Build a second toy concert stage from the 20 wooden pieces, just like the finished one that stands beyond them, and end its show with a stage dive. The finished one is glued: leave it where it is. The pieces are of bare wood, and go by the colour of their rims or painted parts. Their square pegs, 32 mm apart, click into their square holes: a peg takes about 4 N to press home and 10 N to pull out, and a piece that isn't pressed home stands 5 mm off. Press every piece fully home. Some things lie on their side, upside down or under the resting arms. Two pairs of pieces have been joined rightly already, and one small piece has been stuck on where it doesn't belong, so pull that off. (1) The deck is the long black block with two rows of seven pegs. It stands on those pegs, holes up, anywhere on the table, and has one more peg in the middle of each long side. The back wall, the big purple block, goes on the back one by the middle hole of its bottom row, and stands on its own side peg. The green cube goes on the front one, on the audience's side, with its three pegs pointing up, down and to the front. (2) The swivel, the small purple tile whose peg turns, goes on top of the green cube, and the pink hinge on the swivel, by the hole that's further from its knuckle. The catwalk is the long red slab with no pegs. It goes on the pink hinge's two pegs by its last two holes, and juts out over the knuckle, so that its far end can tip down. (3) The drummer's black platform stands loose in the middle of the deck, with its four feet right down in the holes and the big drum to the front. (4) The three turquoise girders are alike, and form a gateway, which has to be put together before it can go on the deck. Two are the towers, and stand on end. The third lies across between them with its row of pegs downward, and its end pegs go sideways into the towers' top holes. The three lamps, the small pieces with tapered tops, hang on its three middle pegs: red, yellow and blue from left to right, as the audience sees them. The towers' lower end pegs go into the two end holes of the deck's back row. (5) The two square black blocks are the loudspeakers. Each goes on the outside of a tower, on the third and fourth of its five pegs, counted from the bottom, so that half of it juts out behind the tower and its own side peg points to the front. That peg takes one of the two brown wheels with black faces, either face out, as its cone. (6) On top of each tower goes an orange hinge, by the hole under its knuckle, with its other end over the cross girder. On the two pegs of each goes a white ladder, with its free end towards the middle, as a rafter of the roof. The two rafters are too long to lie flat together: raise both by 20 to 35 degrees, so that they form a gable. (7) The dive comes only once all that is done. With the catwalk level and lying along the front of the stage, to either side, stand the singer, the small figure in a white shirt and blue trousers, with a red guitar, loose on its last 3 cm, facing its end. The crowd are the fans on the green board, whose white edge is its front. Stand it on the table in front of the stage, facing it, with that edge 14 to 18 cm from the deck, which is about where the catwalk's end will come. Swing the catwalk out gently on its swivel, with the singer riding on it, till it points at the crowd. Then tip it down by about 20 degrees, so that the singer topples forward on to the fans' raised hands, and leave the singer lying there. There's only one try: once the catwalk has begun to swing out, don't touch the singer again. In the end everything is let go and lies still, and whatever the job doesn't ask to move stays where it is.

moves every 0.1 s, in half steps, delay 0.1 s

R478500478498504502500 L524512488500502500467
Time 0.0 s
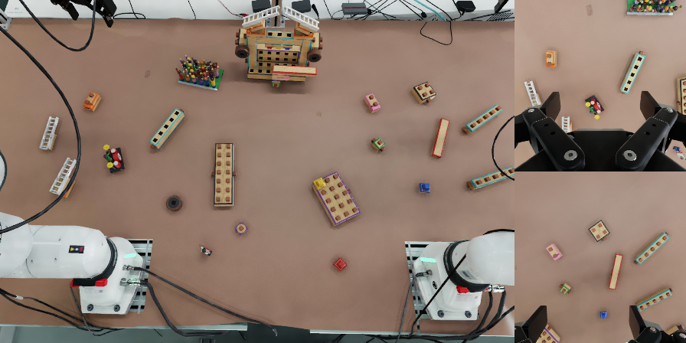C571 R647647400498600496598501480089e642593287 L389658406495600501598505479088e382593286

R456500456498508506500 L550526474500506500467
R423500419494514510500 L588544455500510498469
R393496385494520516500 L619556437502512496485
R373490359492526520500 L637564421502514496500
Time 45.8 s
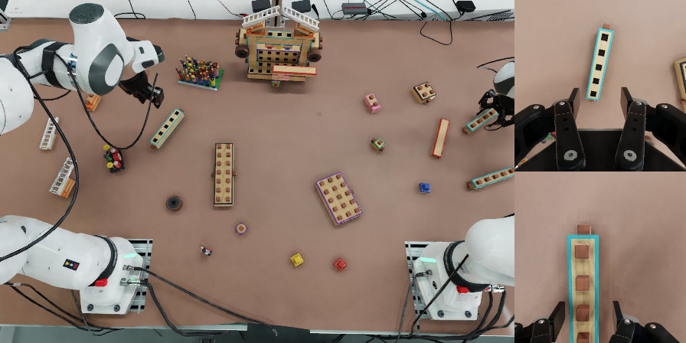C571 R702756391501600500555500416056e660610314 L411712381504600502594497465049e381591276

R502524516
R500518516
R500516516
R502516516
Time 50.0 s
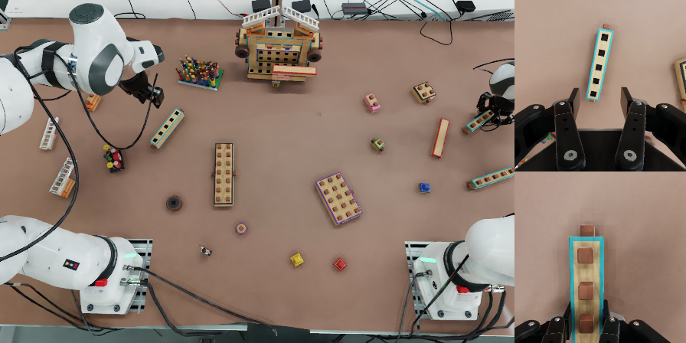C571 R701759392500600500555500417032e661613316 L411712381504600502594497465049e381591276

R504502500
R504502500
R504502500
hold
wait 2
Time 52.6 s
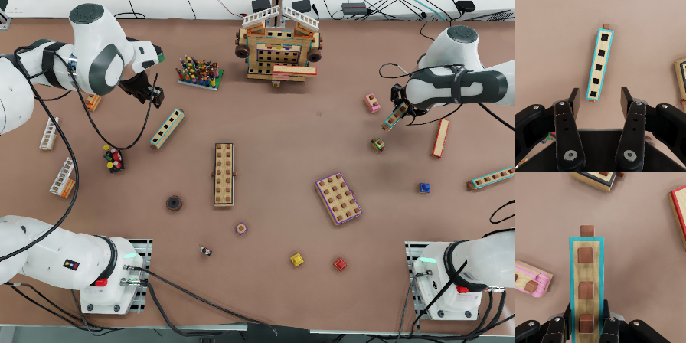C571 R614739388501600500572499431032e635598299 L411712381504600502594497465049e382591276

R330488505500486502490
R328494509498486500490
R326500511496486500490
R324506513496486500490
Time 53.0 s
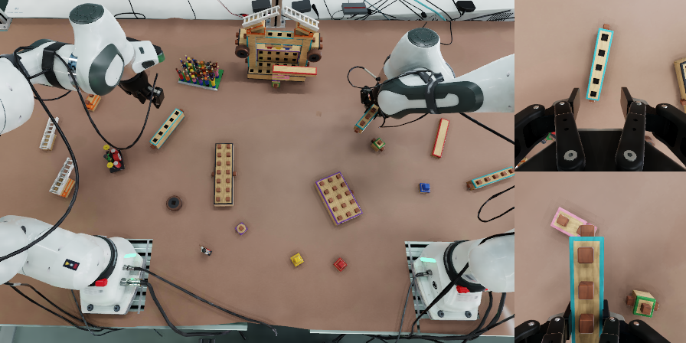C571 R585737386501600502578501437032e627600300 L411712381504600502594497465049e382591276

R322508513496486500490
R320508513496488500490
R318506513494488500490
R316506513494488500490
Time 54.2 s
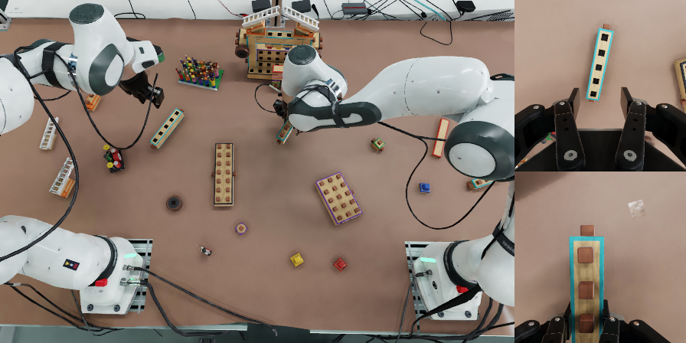C571 R522751383502600501586499450032e600623315 L411712381504600502594497465049e382591276

R484538522
R484518518
R484508514
R486506512
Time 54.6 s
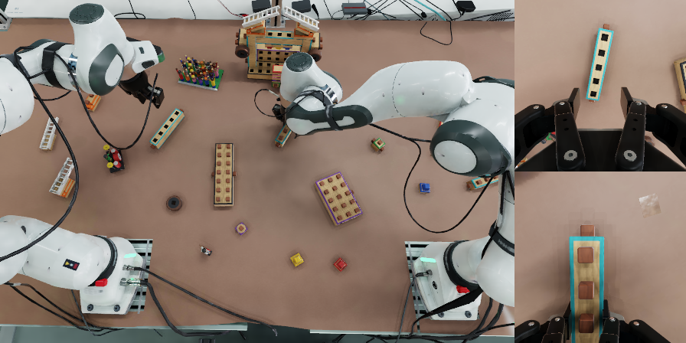C571 R522758384502600501586499450032e598628318 L411712381504600502594497465049e382591276

R486508512
R486510512
R486512512
R486512512
R486512512
R486510512
R486510512
R488510512
R490510508
R494510506
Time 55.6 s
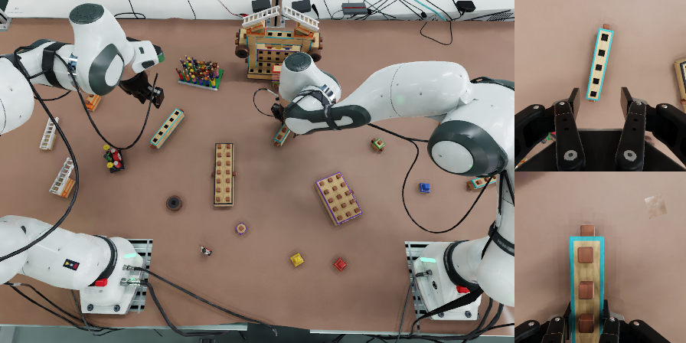C571 R521759385501600501586499449032e598629319 L411712381504600502594497465049e382591276

R496510502
R498510502
R498510500
R498510500
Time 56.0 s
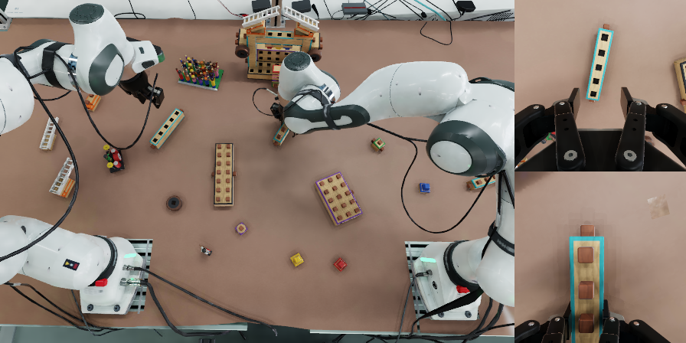C571 R521759386501600501586499449032e597630319 L411712381504600502594497465049e382591276

R498510500
R498510500
R498510500
R498510500
R498510500
R498510500
R498512500
R498514500
R498514500
R498514500
R498514500
R498514500
R498514500
R498514500
R498514500
R498514500
R498514500
R498514500
R498514500
R498514500
R498514500
R498510498498500502519
R500504496498500502519
R500504496498500502519
R500502496498500502513
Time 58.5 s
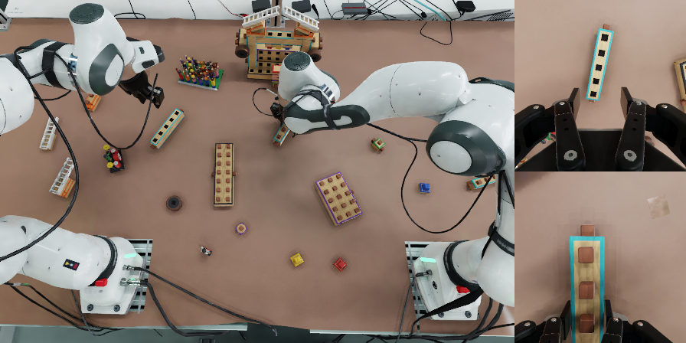C571 R521759386501600501586500449044e597630319 L411712381504600502594497465049e382591276

R500496498
R502490498
R502488498
R502488496
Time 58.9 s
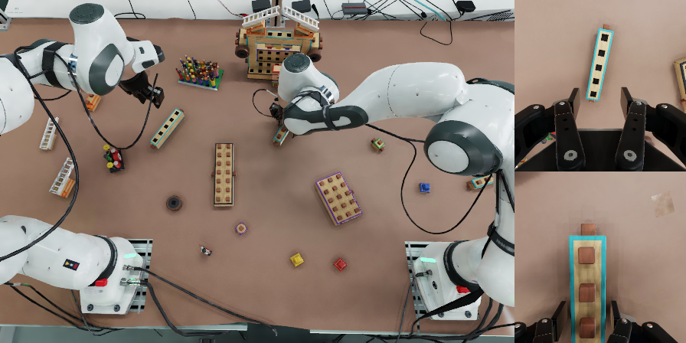C571 R520761386501600501586500449051e597631319 L411712381504600502594497465049e382591276

R504490494
R504492494
R504492494
R504492492
R504492492
R504492490
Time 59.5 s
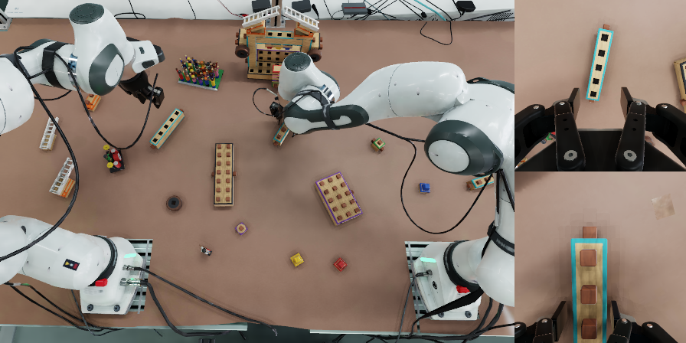C571 R520760386500600501586500449051e597631319 L411712381504600502594497465049e382591276

R504496490
R506498490
R506500492
R504500494
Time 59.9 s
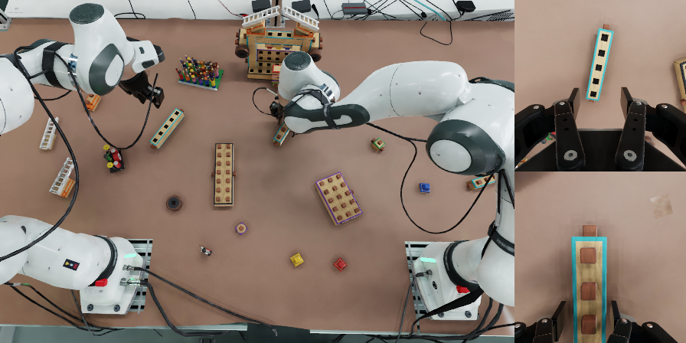C571 R520759386500600501586500449051e598630319 L411712381504600502594497465049e382591276

hold
hold
hold
hold
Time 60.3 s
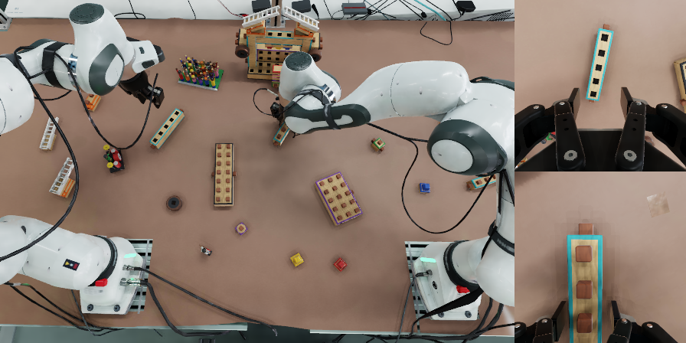C571 R521759385500600500586500449051e598629319 L411712381504600502594497465049e382591276

hold
R500472502 L522502478500504500506
R500442500 L544502456500506500506
R514396498 L577502421500510502506
R526358492 L599504389500512502500
R544334488 L611500363502516502500
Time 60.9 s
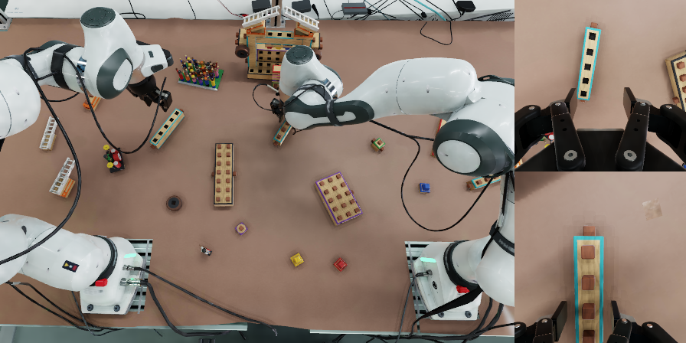C571 R521751386500600500586500449051e600625317 L419713377503600501593497462055e382591275

R556324482 L611496353502518500500
R582338475 L609492351504520500500
R604358469 L605494353504520498500
R636404463 L607496353502520498500
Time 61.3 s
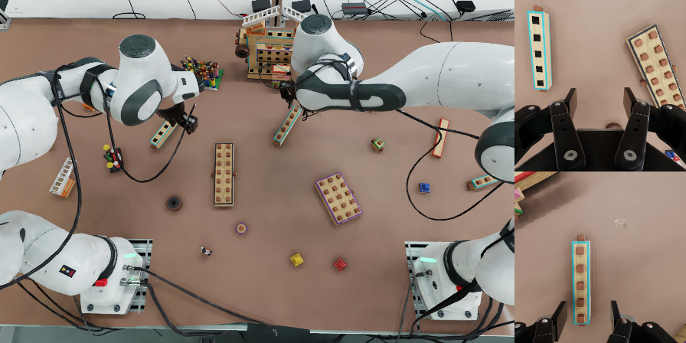C571 R530722384500600500586500450051e610610307 L441714355501600501588499452056e383590267

R660442459 L607498355502520498500
R674474455 L605500359502520498500
R678490455 L605502361500522498500
R676494457 L605502363500522498500
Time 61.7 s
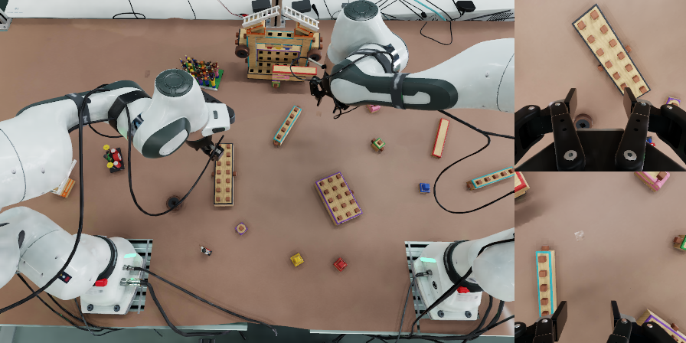C571 R555715377501600498587498450051e622598294 L461714334501600501581500441056e383590261

R676490459506502502500 L605502367500522498500
R670486461508502502500 L611500371500522498500
R664482463508502502500 L617500375498522498500
R642482469508502504500 L625504377496522498500
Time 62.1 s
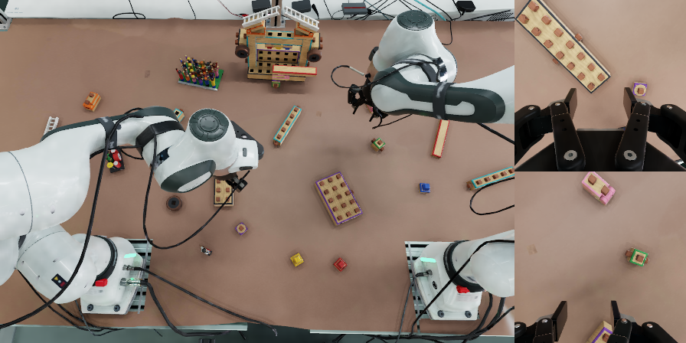C571 R579715371502600497586497450051e631593282 L475713316500600503574501433056e385591259

R624482475508500504500 L627510377494522500500
R594482485508500504500 L629514377494522502500
R572484493508500504500 L629514379496522502500
R538484502508500504500 L629516383498522504500
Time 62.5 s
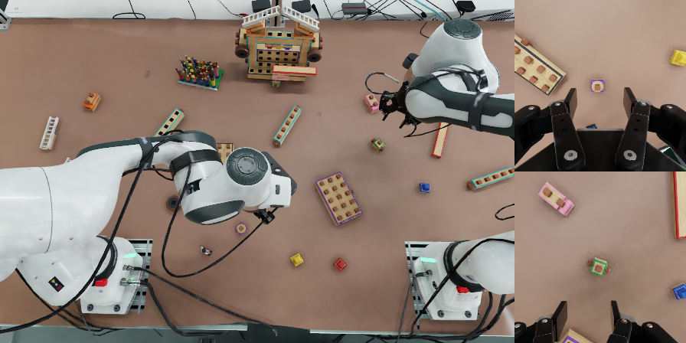C571 R601714365502600498586497450051e637590270 L496713293502600502564500423056e393592263

R514486510506500502500 L627518385498522504500
R500486516506500502500 L621544391496522506500
R494488520506500502500 L615570399496522506500
R494488522506500502500 L593612421496518506500
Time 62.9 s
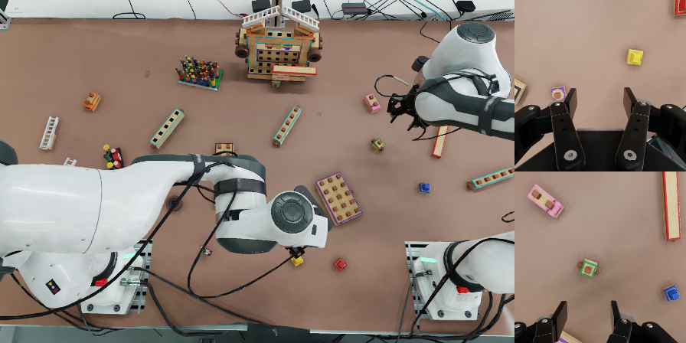C571 R603714364501600498586498450051e639590267 L512716277502600502556501417056e405595271

R494488522506500502500 L574644439494516504500
R494488518 L556650456494510502500
R496490514 L544644472496506502500
R498490510 L532614484
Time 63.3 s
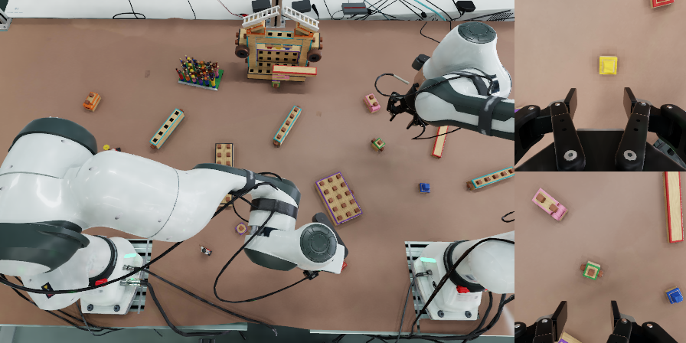C571 R603713365501600500586499450051e639590267 L522736267499600500550500413056e422604280

R498494508 L526586492
R498496504 L520544498
L514512502
L510492504504502496500
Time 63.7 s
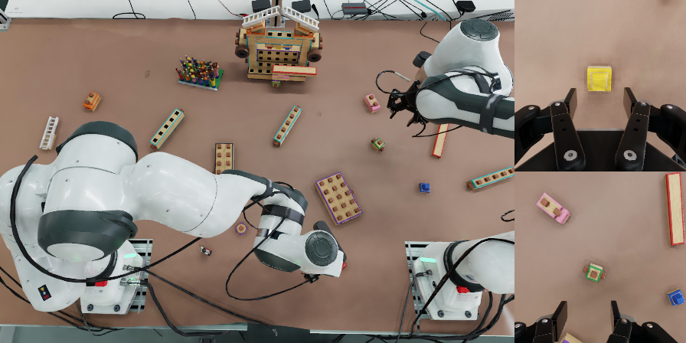C571 R603712367500600501586500449051e639590267 L525751265498600498550500413056e432613284

L508486506504502494500
L506486506504502496500
L502488506
L500488504
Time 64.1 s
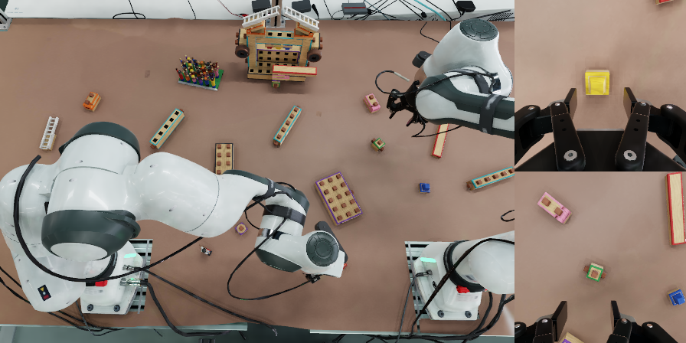C571 R602712367500600501586501450051e639590267 L526751265498600499549500413056e433613284

L498490504
L496492502
L494496500
L492500500
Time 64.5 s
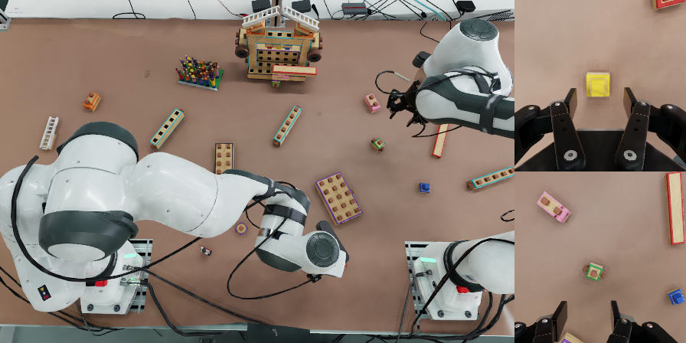C571 R602712366500600501586500450051e639590267 L527749265500600500549500413056e432613284

L492502498
L492502498
L494502500
hold
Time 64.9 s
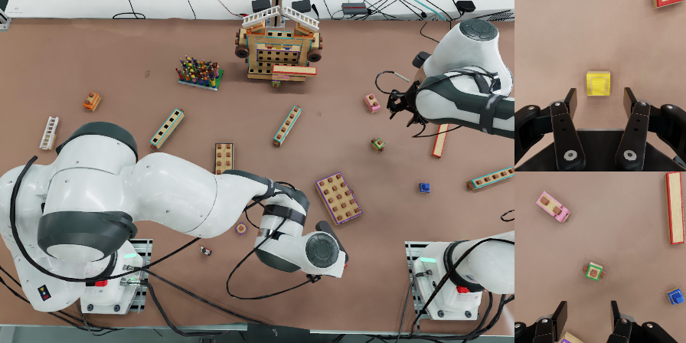C571 R602712366500600500586500450051e639590267 L526749265499600500549500413056e432613284

hold
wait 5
L500516502
L500532502
L502546502
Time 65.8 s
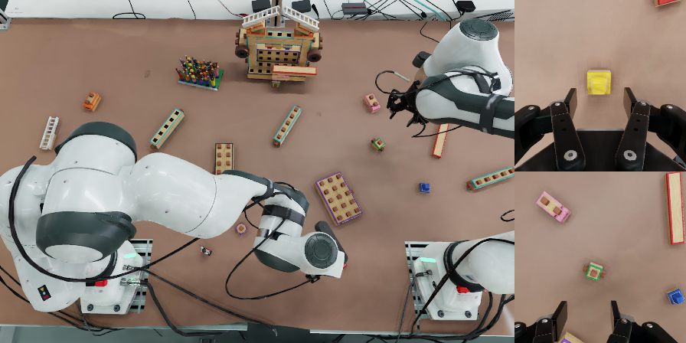C571 R602712366500600500586500450051e639590267 L526750265500600500549501413056e432613284

L504556500
L508556496
L510552494
L510538494
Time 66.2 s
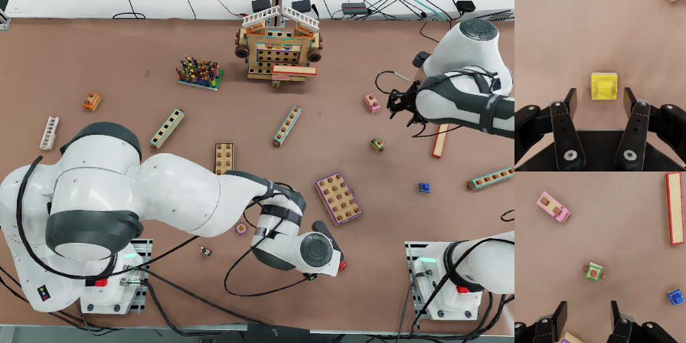C571 R603712366500600501586500450051e639590267 L524756266500600501549501413056e434614285

L514524496
L514516496
L516512498
L516512498
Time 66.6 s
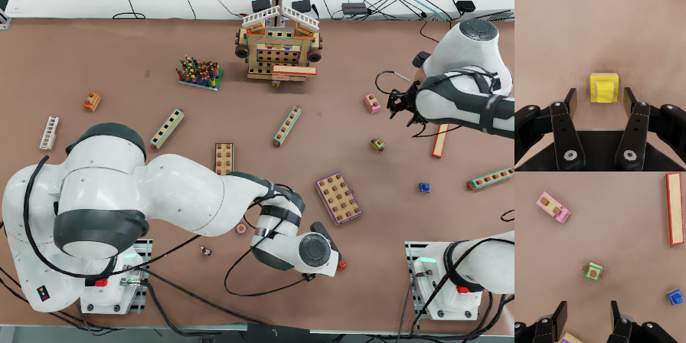C571 R603712366500600501586500450051e639590267 L524757266500600500549500413056e435616285

L516512498
L516510496
L514510496
L510508498
L504506500
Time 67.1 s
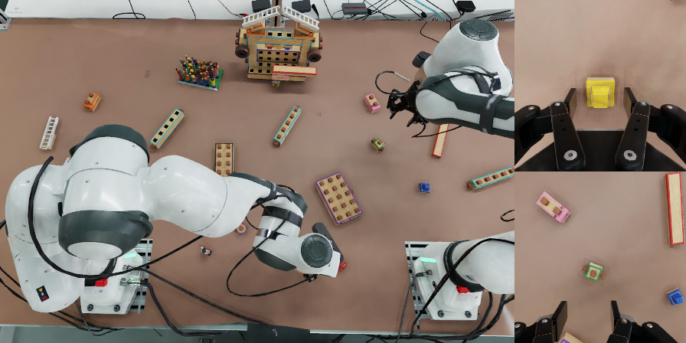C571 R603712366500600501586500450051e639590267 L526758266500600500549500413056e436617285

hold
L498498502
L496494502
L496494502
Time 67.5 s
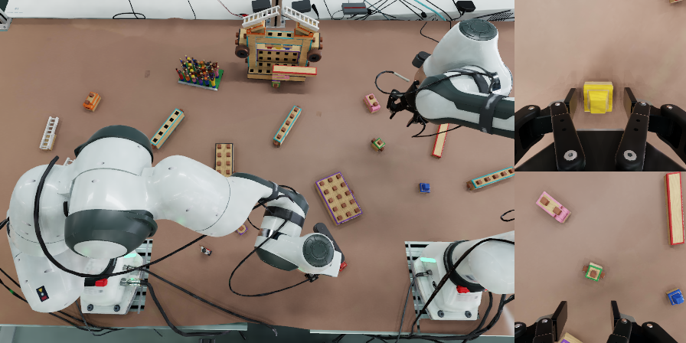C571 R602712366500600500586500450051e639590267 L527759266500600500549500413056e437618285

L494494502
L494494502
L496494502
L496494500
L496494500
L496494500500502498460
L496496500500502498460
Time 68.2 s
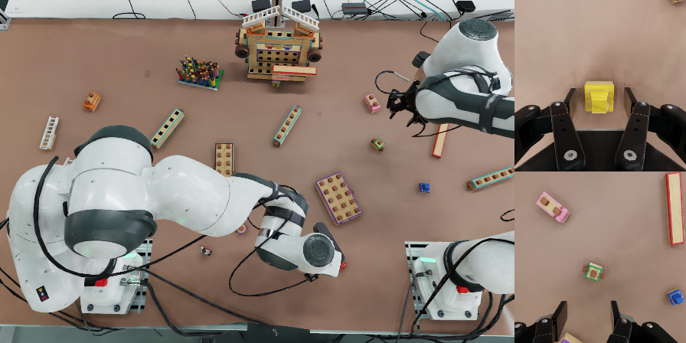C571 R603712366500600500586500450051e639590267 L526759266499600500549500413055e437618285

L496498500500502498460
L494500498500502500461
L494500498498502500469
L494502498498500500469
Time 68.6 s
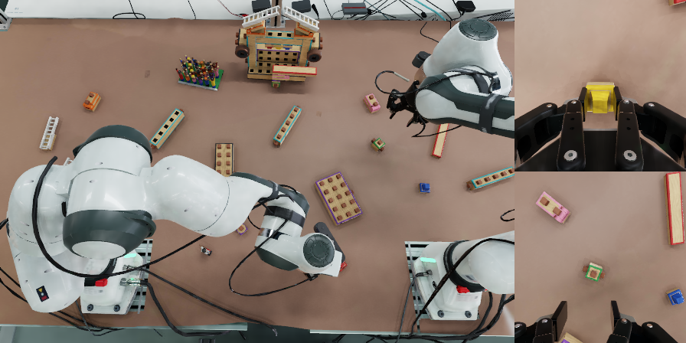C571 R603712366500600500586500450051e639590267 L527759266500600500549500413031e437617285

L494500498498500500469
hold
hold
hold
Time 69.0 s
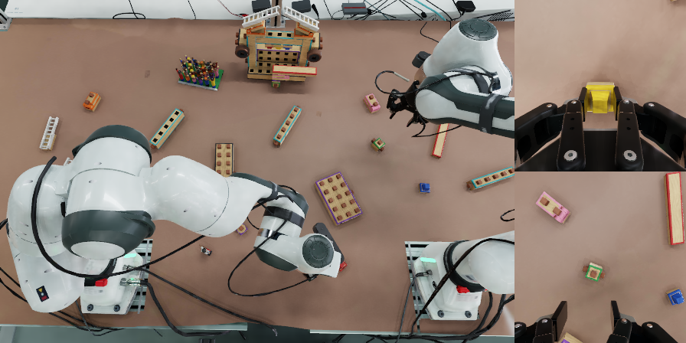C571 R603712366500600500586500450051e639590267 L526759266499600500548501413031e437617285

hold
hold
hold
hold
